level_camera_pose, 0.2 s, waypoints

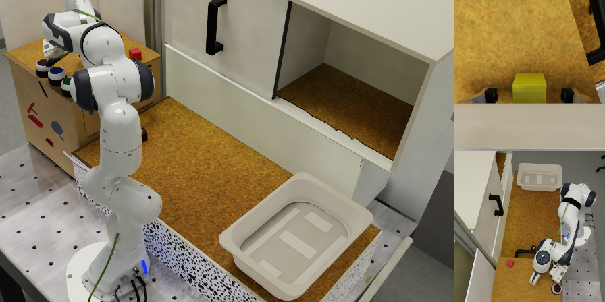R -434 1028 1608, 0 100 0, 37 0 -93, 80. Camera 1258, 4 65 75, 100 -6 0
R391757652500600500537500407080

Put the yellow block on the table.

R391757652500600500537500407040
